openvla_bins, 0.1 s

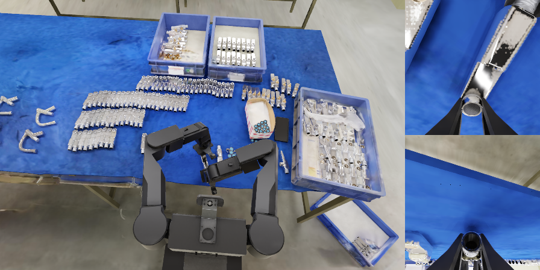R 31 215 1274, -14 4 99, -97 21 -14, 21. L 4 114 1323, 2 60 80, -80 49 -35, 22. Camera 1220, 1 -52 -86

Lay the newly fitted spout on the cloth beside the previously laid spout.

129 127 128 128 128 128 32 128 128 128 128 128 128 27
